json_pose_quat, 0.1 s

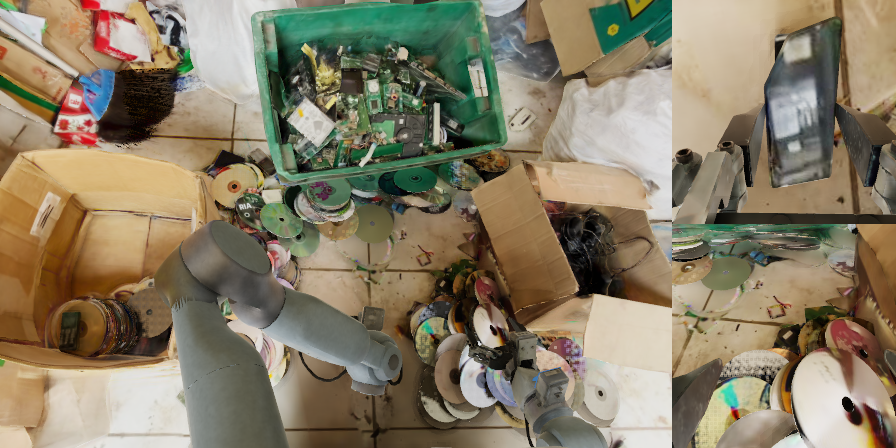R 298 -223 211, 79 10 -60, 14 -99 2, 101. L 272 46 65, 18 -4 -98, -18 -98 1, 46. Camera 148 196 1158, 37 -9 -92, -4 -100 9
{"right": {"position": [0.298, -0.223, 0.211], "rotation": [0.021, -0.892, -0.069, -0.446], "gripper": 0.101}, "left": {"position": [0.272, 0.046, 0.065], "rotation": [0.013, 0.992, -0.089, 0.091], "gripper": 0.046}}

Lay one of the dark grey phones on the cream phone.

{"left": {"position": [0.268, 0.045, 0.054], "rotation": [0.009, 0.993, -0.084, 0.088], "gripper": 0.000}}
